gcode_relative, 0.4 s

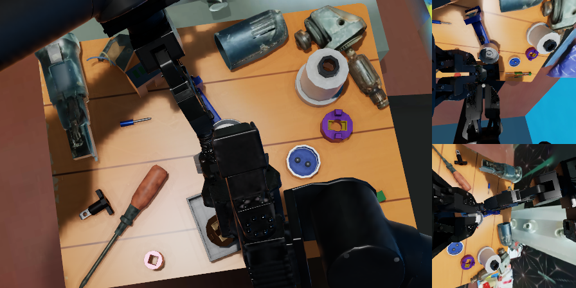R 352 23 172, 62 20 -76, 32 -95 1, 8. L 394 63 164, -57 -45 -69, -67 -24 70, 7. Camera 192 28 1016, 19 1 -98, 7 -100 0

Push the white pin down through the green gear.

T1 G91 G1 X-4.3 Y11.5 Z-2.1 A1.1 B-2.7 C0.3 S0.0
T2 G91 G1 X0.0 Y0.0 Z0.0 A0.0 B0.0 C0.0 S0.0
